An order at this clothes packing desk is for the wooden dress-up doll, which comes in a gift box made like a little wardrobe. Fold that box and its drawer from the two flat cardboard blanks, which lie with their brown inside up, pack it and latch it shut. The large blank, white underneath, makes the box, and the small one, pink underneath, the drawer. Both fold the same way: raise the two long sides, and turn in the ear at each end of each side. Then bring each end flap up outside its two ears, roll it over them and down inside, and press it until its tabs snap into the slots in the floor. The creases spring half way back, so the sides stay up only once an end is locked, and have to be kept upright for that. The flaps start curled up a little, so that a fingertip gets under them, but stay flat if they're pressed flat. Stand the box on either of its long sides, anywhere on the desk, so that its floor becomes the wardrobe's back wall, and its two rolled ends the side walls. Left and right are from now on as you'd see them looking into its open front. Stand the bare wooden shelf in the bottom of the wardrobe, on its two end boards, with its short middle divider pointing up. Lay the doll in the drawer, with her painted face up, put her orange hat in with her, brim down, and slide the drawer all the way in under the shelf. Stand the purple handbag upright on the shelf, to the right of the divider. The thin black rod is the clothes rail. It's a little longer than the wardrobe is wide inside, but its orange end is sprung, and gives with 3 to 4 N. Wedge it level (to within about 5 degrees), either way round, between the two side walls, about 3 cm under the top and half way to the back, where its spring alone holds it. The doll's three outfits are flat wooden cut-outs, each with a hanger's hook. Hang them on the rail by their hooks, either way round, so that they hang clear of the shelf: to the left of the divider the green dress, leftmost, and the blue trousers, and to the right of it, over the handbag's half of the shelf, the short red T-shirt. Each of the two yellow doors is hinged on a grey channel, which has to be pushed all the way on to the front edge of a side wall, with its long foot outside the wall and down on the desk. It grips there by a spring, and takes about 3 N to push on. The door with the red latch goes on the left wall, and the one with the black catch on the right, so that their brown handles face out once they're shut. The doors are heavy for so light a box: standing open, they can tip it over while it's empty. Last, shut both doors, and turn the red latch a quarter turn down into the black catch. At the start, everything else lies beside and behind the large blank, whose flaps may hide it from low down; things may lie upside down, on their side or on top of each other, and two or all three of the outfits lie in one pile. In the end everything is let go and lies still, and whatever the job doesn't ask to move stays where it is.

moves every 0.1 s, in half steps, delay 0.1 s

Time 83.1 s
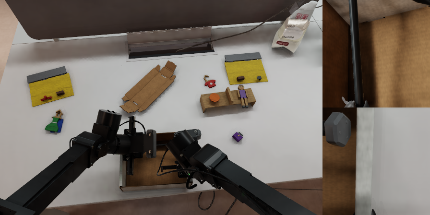C561 R520678298499596528600498508008 L493679316569568525502533406006

R515506494497504495493 L499514504499494504500
R515506494497504495493 L499512504499496504500
R515506494498504492493 L499512504501494504500
R515506494498504492493 L505510503
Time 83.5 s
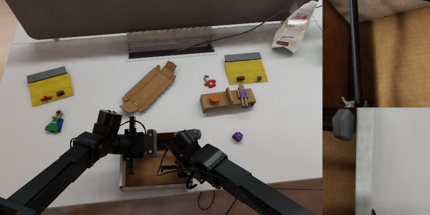C561 R520678298499596528600498508008 L494679316569568526503533406006

R516506496497504495493 L503508503
R515506494497504495493 L502506501
R513506495499502494493 L500506502
R516506496499502494493 L500508502
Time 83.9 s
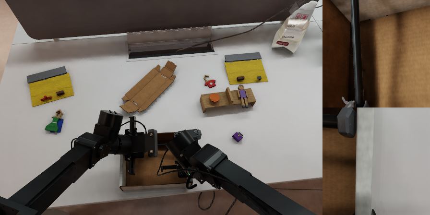C561 R520678298500596528600498508008 L494680316568568527504534406006

R514506497496502493493 L500506502
R513506495496504493493 L500506502
R513506495497504495493 L500506500
R513506495499502494493 L500506502
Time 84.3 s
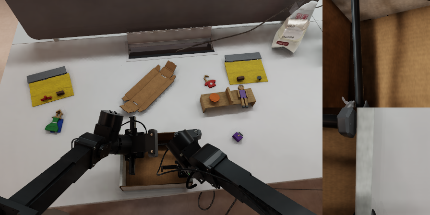C561 R520678298500596527600498508008 L494680316568568527504534406006

R513506495499502494493 L500506500
R513506495499502494493 L498504500
R513506495499502494493 L498504499
R511506495497502495493 L498504499
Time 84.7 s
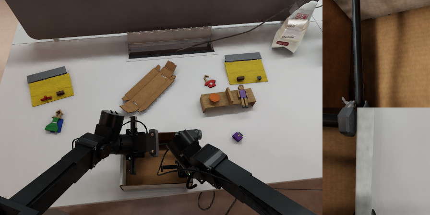C561 R520678298500596528600498507008 L494680317567568528504534406006

R513506495497502495493 L498504499
R513506495497502495493 L498504499
R511506495497502495493 L498504499
R511506495497502495493 L498504499
R513506495497502495493
R513506495497502495493
R511506495497502495493 L492502500
R511506495497502495493 L487502499
R513506495497502495493 L483502498498502500490
R513506495497502495493 L481500497
R513506495497502495493 L481498499
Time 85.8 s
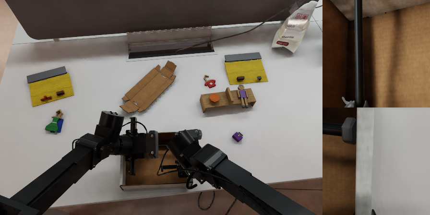C561 R520678298500596528600498507008 L494681316568568527503535406005

R511506495497502495493 L484498502
R513506495497502495493 L486498501496496507496
R513506495499502494493 L486500501493496512496
R513506495499502494493 L486502503492496516496
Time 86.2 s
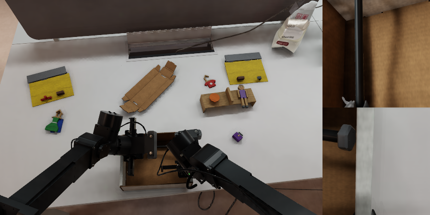C561 R520678298500596528600498507008 L493681315568569526502533406005

R514506497499504494493 L487500505494498518496
R513506495497504495493 L487498505494498518496
R513506495497504495493 L487496505494498516496
R514506497497504495493 L487496505496498516496
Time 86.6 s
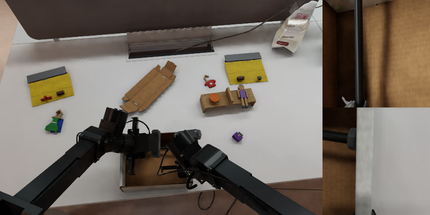C561 R520678298499596528600498508008 L493683315561577521499527404005

R514506497498504492493 L487496505496498517496
R514506497498504492493 L485494506496498517496
R514506497499504494493 L485494506496498517496
R513506495497504495493 L487494505497498511496
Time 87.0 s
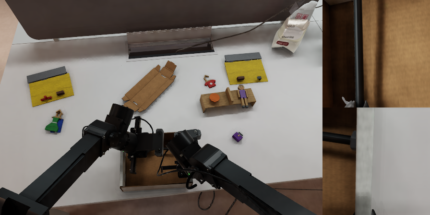C561 R520678298500596528600498509008 L493684315554583517496523403005

R513506495497504495493 L485492506500498506496
R516506496497504495493 L491490506
R516506496499504494493 L496490507
R516506496499504494493 L500490508
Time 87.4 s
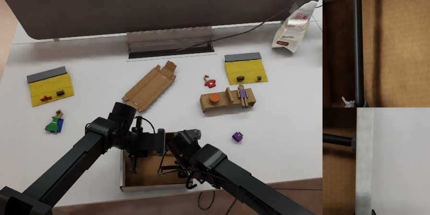C561 R520678298500596528600498509008 L493684314551585515495521402005

R514506497499504494493 L504490507
R513506495497504495493 L502488508
R513506495497504495493 L499488511
R514506497499504494493 L499488511
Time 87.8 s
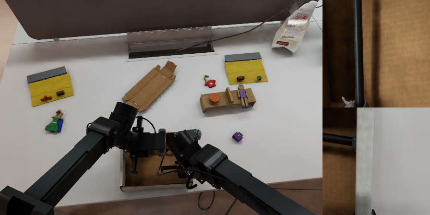C561 R520678298499596528600498508008 L493684315550585515495521402005

R516506496499504494493 L499488511
R514506497499504494493 L499486511
R513506495497504495493 L499486511
R513506495497504495493 L498488509
R514506497496504493493 L500488508
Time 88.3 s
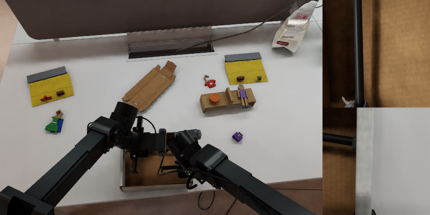C561 R520678298499596528600498508008 L493684315549586515495520402005

R514506497498504492493 L501490506
R516506496499504494493 L503490505
R513506495499504494493 L503492505
R513506495499504494493 L503492503
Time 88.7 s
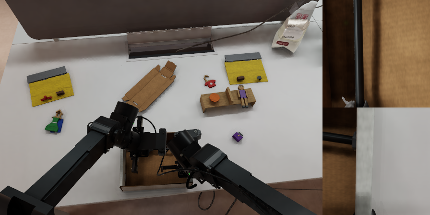C561 R520678298500596527600498508008 L493684315549586516495521402005

R513506495499502494493 L500494502
R514506497499502494493 L501494504
R514506497497502495493 L500496502
R513506495497504495493
R513506495498504492493
R514506497498502492493
R514506497499502494493
R513506495497502495493
R513506495497502495493
R513506495498502492493 L501500498500500500514
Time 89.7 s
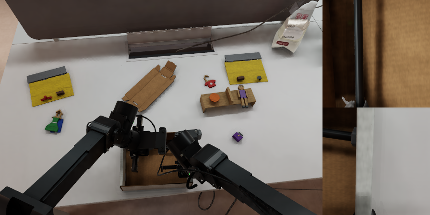C561 R520678298499596528600498508008 L493683316549585517495522402005

R514506497498504492493 L501500498500500500507
R514506497499504494493
R513506495497502495493 L500510492
R513506495497502495493 L500512490
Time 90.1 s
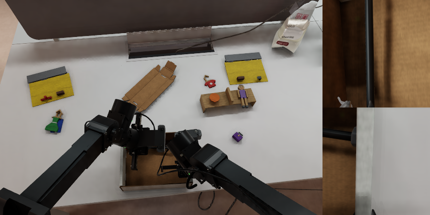C561 R520678298500596527600498508008 L493682317550584519497524403012

R514506497499502494493 L500510490
R514506497499502494493 L500510492
R514506497499502494493 L501508496
R514506497499504494493 L501506498
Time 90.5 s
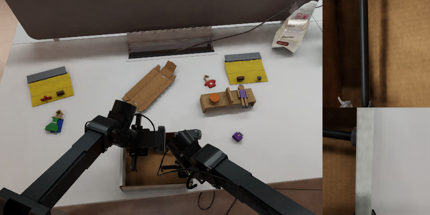C561 R520678298500596528600498508008 L493682316550585518496523403012

R514506497499504494493 L500504498
R513506495499502494493
R513506495497502495493
R513506495496502493493
